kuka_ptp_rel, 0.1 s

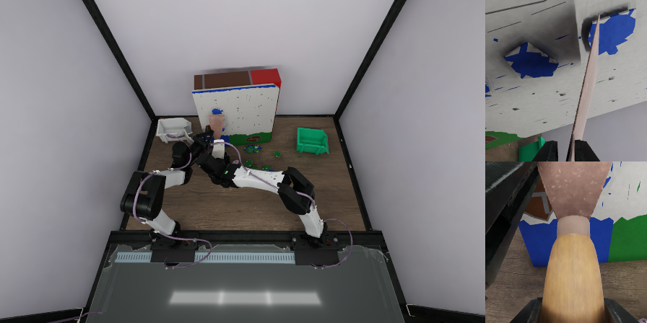R joints 64 118 92 -11 50 35, 352 121 193, 91 12 -40, 10 -99 -7, 28. L joints -12 93 38 60 23 -74, 427 150 237, 82 -57 5, -22 -23 95, 8. Camera -168 0 958, 52 1 -85, 0 -100 -1

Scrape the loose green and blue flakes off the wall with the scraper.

R: PTP_REL {A1 -0.05, A2 0.06, A3 0.05, A4 -0.08, A5 -0.14, A6 0.09}
R: GRIP(0.0)
L: PTP_REL {A1 -0.01, A2 0.22, A3 -0.03, A4 0.27, A5 -0.01, A6 -0.19}
L: GRIP(4.2)
